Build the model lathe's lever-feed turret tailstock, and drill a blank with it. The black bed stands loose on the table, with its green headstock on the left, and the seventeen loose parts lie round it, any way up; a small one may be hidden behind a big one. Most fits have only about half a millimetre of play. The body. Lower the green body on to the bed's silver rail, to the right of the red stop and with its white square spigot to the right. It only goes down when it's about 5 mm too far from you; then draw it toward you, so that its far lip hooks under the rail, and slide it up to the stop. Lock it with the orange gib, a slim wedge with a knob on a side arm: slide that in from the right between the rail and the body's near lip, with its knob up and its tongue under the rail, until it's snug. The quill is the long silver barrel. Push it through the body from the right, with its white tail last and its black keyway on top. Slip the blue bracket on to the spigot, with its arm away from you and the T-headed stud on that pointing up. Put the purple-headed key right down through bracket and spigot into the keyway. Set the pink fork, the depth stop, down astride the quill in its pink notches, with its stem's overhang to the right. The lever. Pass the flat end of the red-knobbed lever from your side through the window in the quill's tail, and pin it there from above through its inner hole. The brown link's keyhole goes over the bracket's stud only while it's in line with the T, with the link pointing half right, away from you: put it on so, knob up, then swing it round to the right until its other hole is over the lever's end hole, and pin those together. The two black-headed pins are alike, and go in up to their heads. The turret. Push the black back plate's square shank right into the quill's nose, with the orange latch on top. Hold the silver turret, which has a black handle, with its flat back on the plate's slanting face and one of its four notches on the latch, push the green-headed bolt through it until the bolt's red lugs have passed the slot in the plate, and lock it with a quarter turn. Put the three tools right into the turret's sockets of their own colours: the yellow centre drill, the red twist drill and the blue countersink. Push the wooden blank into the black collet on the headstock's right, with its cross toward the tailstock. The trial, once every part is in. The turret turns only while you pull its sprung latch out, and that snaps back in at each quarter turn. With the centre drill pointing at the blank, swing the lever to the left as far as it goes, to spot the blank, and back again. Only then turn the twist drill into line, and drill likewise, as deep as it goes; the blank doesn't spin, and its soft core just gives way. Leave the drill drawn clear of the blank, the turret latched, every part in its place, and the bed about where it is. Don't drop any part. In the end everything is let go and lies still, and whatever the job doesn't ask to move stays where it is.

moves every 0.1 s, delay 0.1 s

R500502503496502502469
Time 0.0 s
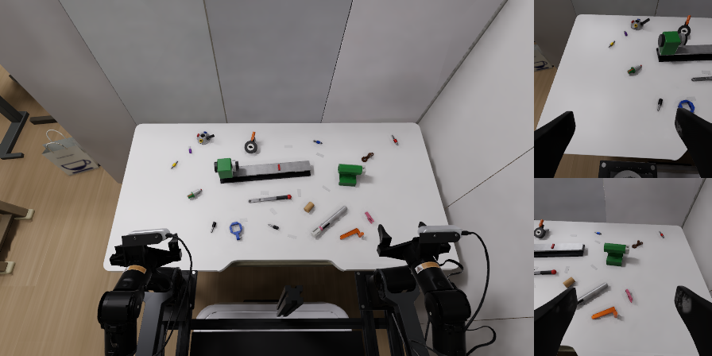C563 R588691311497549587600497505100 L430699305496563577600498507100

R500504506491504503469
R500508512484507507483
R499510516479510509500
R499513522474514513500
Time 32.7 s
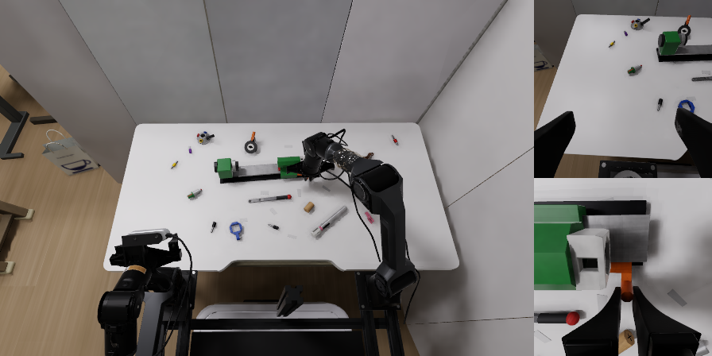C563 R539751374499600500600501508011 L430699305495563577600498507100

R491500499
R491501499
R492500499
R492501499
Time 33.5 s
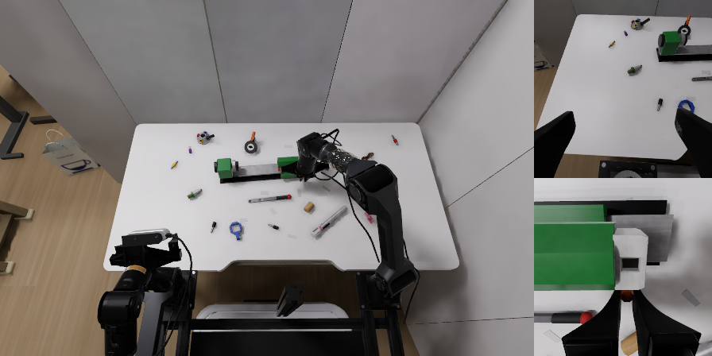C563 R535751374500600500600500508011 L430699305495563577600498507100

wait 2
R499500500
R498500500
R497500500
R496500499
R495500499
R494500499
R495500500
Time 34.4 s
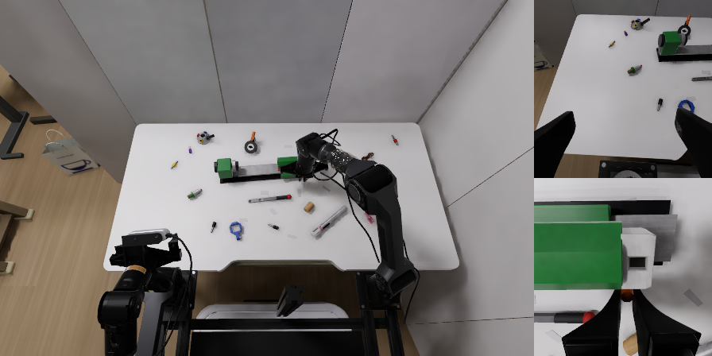C563 R534750374499600500600501508011 L430699305495563577600498507100

R495500499
R495500499
R496500500
R496500500
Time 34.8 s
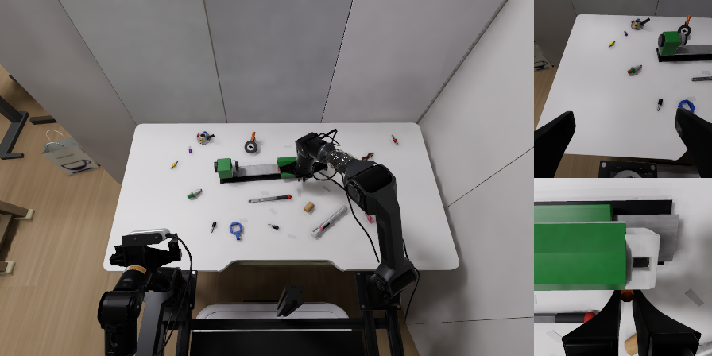C563 R534751374500600500600500508011 L430699305495563577600498507100

R496500500
R496500499
R496500500
R496500500
R496500500
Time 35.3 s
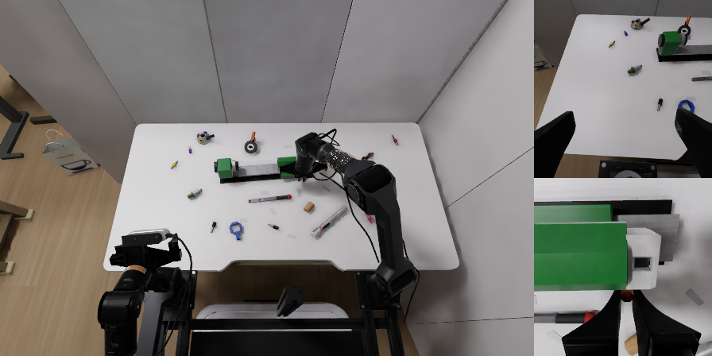C563 R533750374500600500600500508011 L430699305495563577600498507100

R497500500
R498500500
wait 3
R499500500500500501514
R499500500500500501508
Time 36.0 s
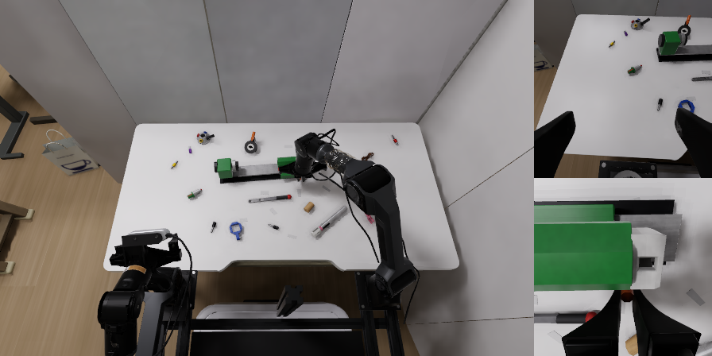C563 R533751374500600500600500508014 L430699305495563577600498507100

hold
R504500499
R503500499
R503500499
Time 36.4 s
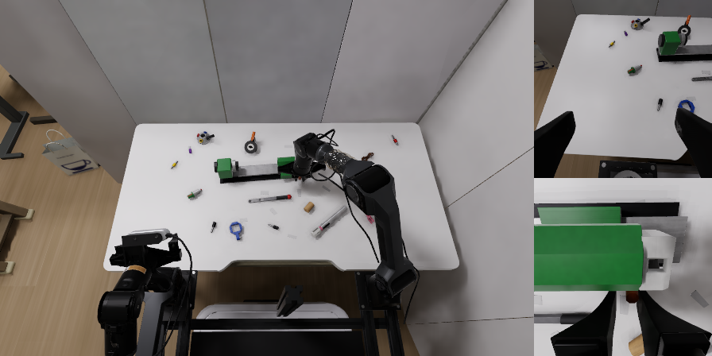C563 R532750374499600501600501509020 L430699305495563577600498507100

R503500499
R503500499
R503500499
R503500499
R502500499
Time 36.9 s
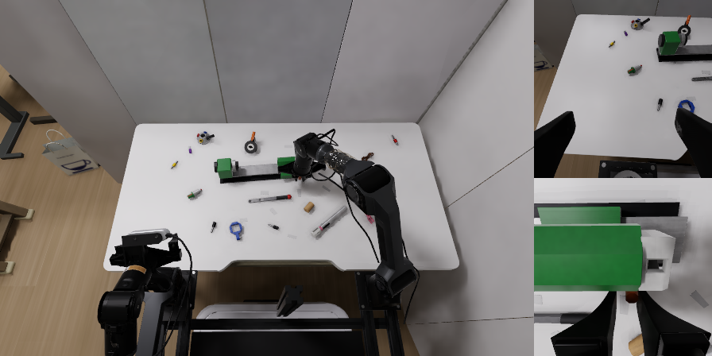C563 R532750374499600501600501509020 L430699305495563577600498507100

R502500499
R502500499
hold
R501493500
R501485500
R499471500502500499500
R497460501504500499500
R488466502512501499500
R480477502519501499500
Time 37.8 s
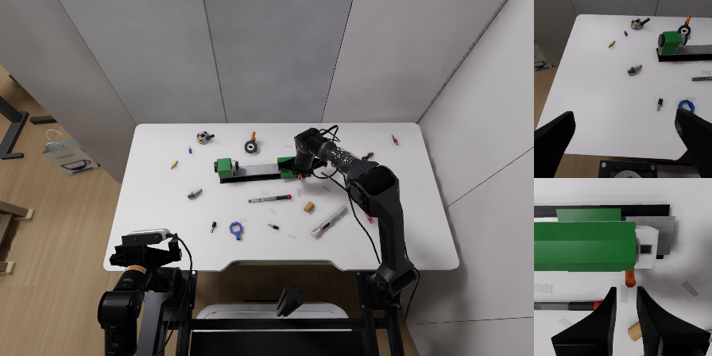C563 R532744374499600501600501509020 L430699305495563577600498507100

R479489502519501500540
R480496504518501502540
R487501506512501502540
R492505506508500501540
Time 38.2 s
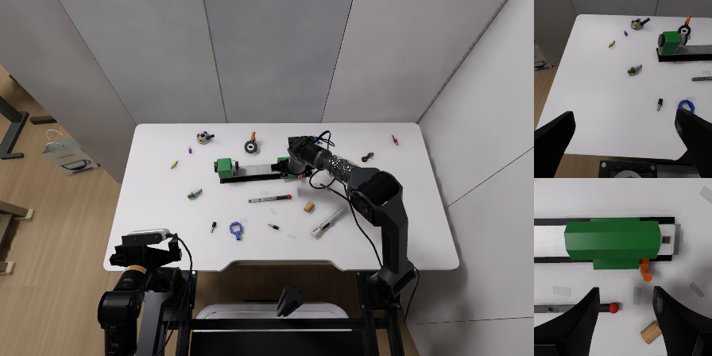C563 R526739374499598519600499508054 L430699305495563577600498507100

R496503505505500501532
R498502503503500500515
R498501502
R498501501
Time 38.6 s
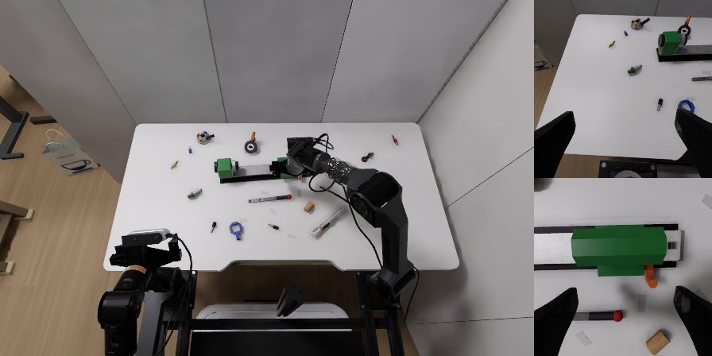C563 R524740375498597525600500507098 L430699305495563577600498507100

R498501501
R498501501
hold
hold
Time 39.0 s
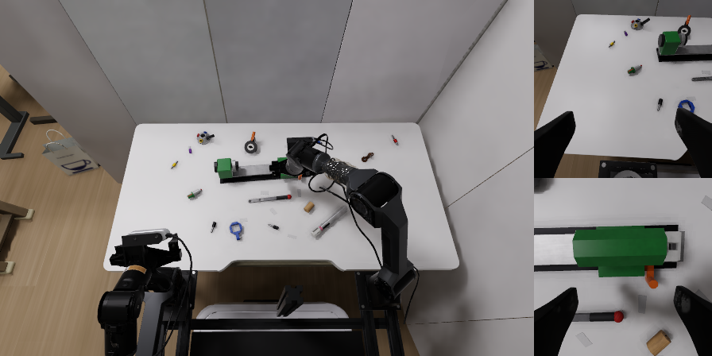C563 R524740375498597526600500507098 L430699305495563577600498507100

hold
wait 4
R500503501
R500507502
R501514504
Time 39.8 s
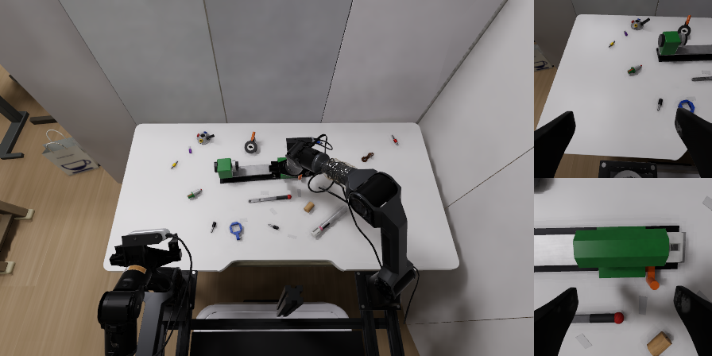C563 R524740375498597526600500508098 L430699305495563577600498507100

R501519505
R502522506
R503523507
R503519507
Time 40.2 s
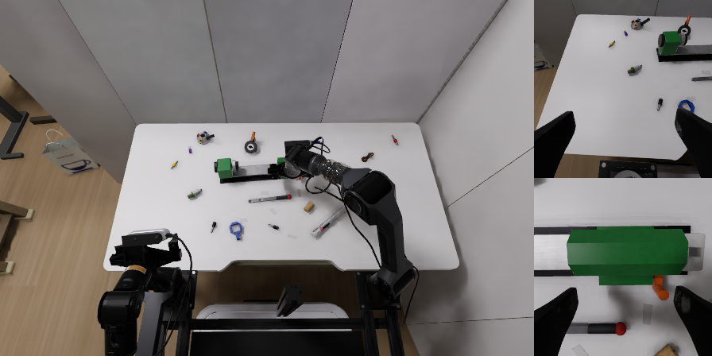C563 R523747376498597526600500509098 L430699305495563577600498507100

R504515507
R504510506
R504507505
R503503505
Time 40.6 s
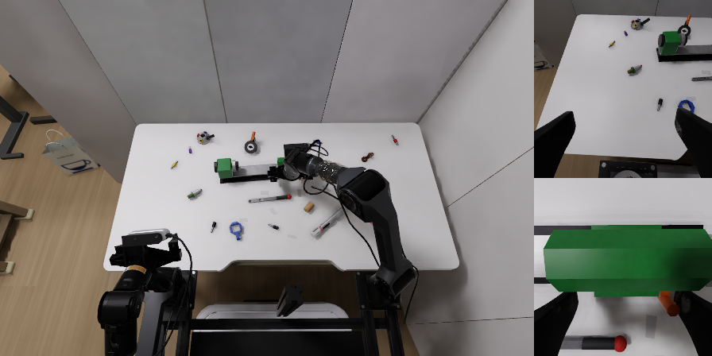C563 R523752377498597526600500509098 L430699305495563577600498507100

R504500504
R504499504
R504499504
R504499504
R504499504
R503499503
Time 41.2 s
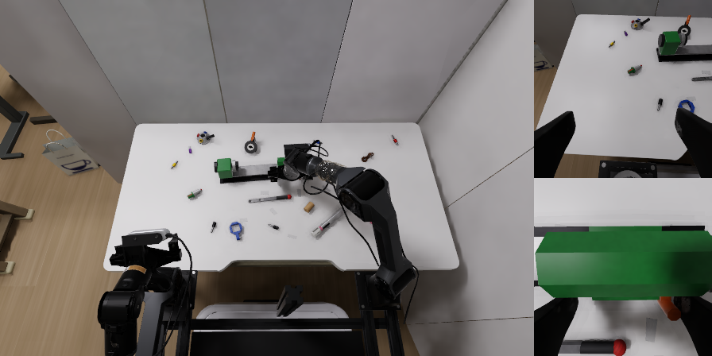C563 R523753378498597526600500509098 L430699305495563577600498507100

R501499502
hold
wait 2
R499498501500499500495
R499498500500499500495
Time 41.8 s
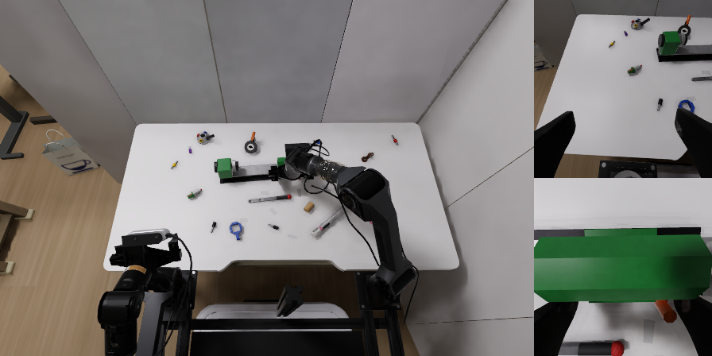C563 R524753378498597526600500508098 L430699305495563577600498507100

R500499500500500500490
R500500499499500500490
R500500499499500500490
R500500499499500500490
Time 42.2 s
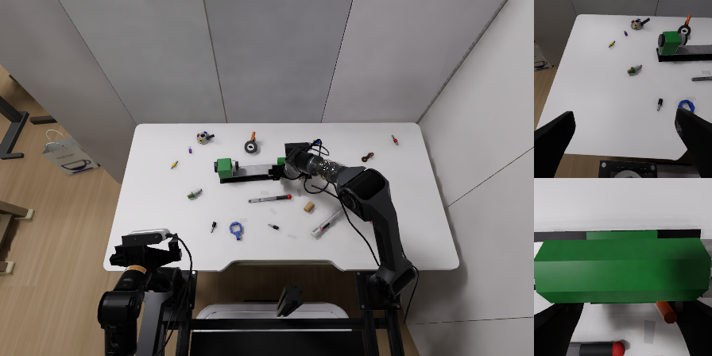C563 R524752378498596526600500508087 L430699305495563577600498507100

R501500498499500500490
R499500498500500500490
R498500499500500500490
R498500499500500501490
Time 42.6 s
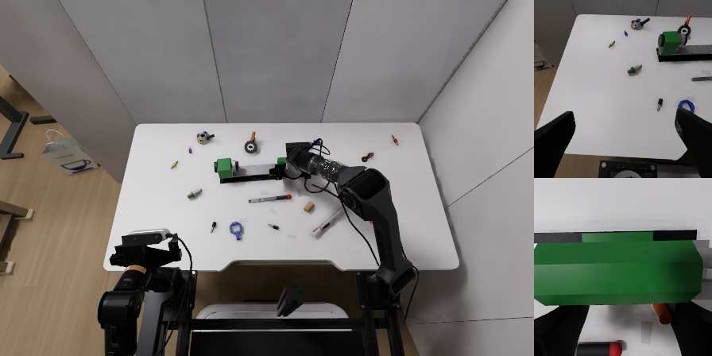C563 R524752379498597526600500508074 L430699305495563577600498507100

R499500499500500500490
R499500499500500500495
R499500499500500500495
R499500499500500500495
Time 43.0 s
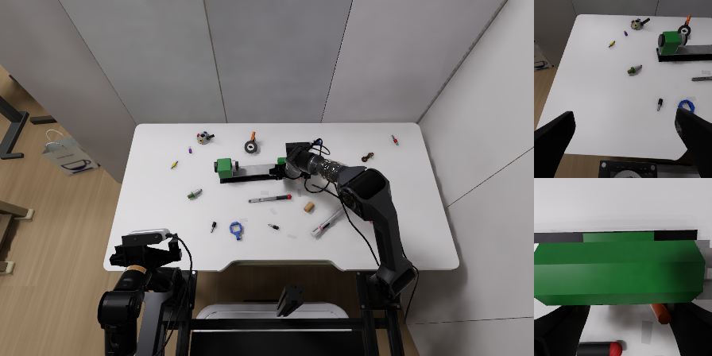C563 R524752379498597526600500508072 L430699305495563577600498507100

R499500499500500500518
R499500499500499500518
R499500499500500500510
hold
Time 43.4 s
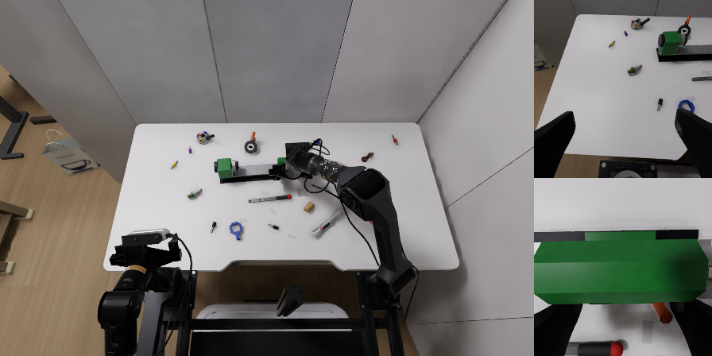C563 R524752379498597526600500508089 L430699305495563577600498507100

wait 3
R501491498
R501482496
R503469489498501500500
R505461482497502501500
